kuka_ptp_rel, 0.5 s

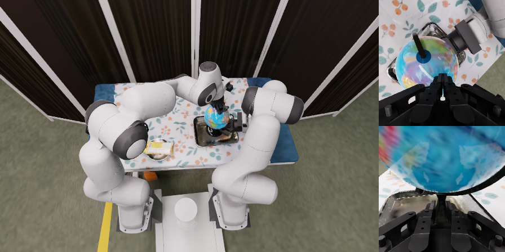R joints -19 38 -7 -131 72 97 145, 418 -206 44, 13 96 -24, 99 -13 0, 17. L joints -10 11 -36 -118 -9 134 -42, 403 -203 244, -6 -24 -97, -67 -71 22, 2. Camera -188 -35 1235, 46 -1 -89, -3 -100 -1

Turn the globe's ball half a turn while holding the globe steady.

R: PTP_REL {A1 -0.01, A2 0.03, A3 -0.01, A4 -0.02, A5 -0.03, A6 -0.07, A7 -0.16}
R: GRIP(0.1)
L: PTP_REL {A1 3.07, A2 0.19, A3 -0.84, A4 -0.54, A5 -0.17, A6 0.25, A7 26.22}
L: GRIP(0.2)
